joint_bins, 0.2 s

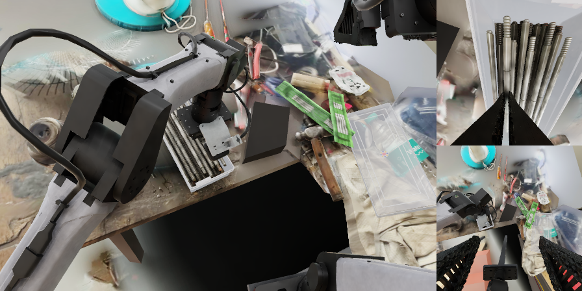R joints -15 77 99 -84 -5 -12, 276 -284 425, 48 -2 -88, -3 -100 1, 94. L joints -43 158 134 -67 1 119, 371 -113 44, -3 1 -100, -31 95 2, 7. Camera 27 -1 663, 44 -21 -87, -21 -97 13

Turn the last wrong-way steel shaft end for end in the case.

128 128 128 128 128 128 255 128 128 125 132 127 128 0
